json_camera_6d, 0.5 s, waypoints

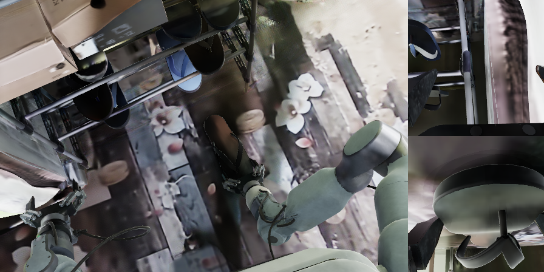R 101 91 1348, -30 -48 82, -91 40 -10, 91. L -359 124 1017, -29 -48 83, -91 39 -9, 101. Camera 1339, 0 -23 -97
{"right": {"position": [0.101, 0.091, 1.348], "rotation": [0.282, 0.781, 0.557, -0.912, 0.398, -0.097], "gripper": 0.091}, "left": {"position": [-0.359, 0.124, 1.017], "rotation": [0.282, 0.786, 0.551, -0.914, 0.395, -0.095], "gripper": 0.101}}

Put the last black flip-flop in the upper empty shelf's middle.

{"right": {"position": [0.089, 0.078, 1.287], "rotation": [0.283, 0.760, 0.584, -0.905, 0.414, -0.100], "gripper": 0.050}, "left": {"position": [-0.359, 0.125, 1.017], "rotation": [0.283, 0.785, 0.551, -0.914, 0.395, -0.095], "gripper": 0.101}}
